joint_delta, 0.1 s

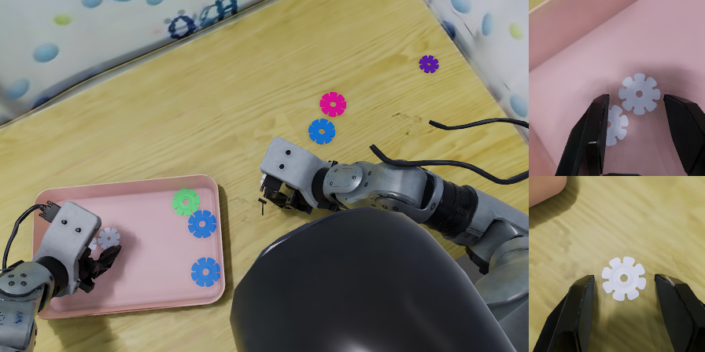R joints -30 -31 29 -24 40 64 -4, 257 -44 11, 47 44 -76, 67 -74 -1, 41. L joints -37 80 -50 5 -49 16 -35, 271 220 13, 34 -46 -82, -80 -60 0, 41. Camera 87 48 713, 25 -11 -96, -39 -92 0

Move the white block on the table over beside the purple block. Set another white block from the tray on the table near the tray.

R504498509506493492502495 L499494497502502504501495
